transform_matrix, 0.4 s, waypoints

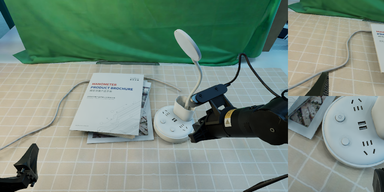R 288 -124 105, 48 29 -83, 52 -85 0, 0. L 180 312 142, 97 8 -24, 11 -99 11, 100. Camera 7 32 514, 69 -2 -72, 1 -100 3
right matrix: 0.707 0.521 0.479 0.288 0.434 -0.854 0.287 -0.124 0.558 0.005 -0.830 0.105; gripper: 0.000
left matrix: 0.227 0.112 0.968 0.180 0.133 -0.988 0.083 0.312 0.965 0.110 -0.239 0.142; gripper: 0.100

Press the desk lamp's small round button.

right matrix: 0.711 0.566 0.418 0.304 0.491 -0.824 0.281 -0.097 0.503 0.006 -0.864 0.086
